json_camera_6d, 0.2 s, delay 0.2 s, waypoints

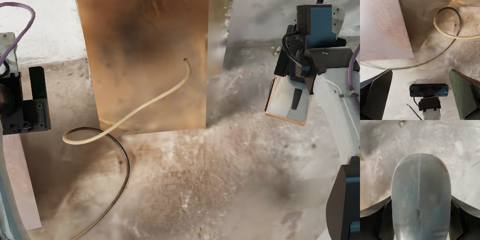R 256 -102 1054, 18 -20 96, 95 29 -12, 62. L -276 9 846, -5 1 100, 99 -11 5, 87. Camera 1068, 0 -46 -89
{"right": {"position": [0.256, -0.102, 1.054], "rotation": [0.252, -0.938, -0.240, 0.950, 0.286, -0.121], "gripper": 0.062}, "left": {"position": [-0.276, 0.009, 0.846], "rotation": [-0.105, -0.994, 0.005, 0.993, -0.105, 0.049], "gripper": 0.087}}

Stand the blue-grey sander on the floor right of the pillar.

{"right": {"position": [0.267, -0.166, 1.064], "rotation": [0.256, -0.878, -0.404, 0.948, 0.309, -0.070], "gripper": 0.021}, "left": {"position": [-0.276, 0.009, 0.846], "rotation": [-0.105, -0.994, 0.005, 0.993, -0.105, 0.049], "gripper": 0.087}}
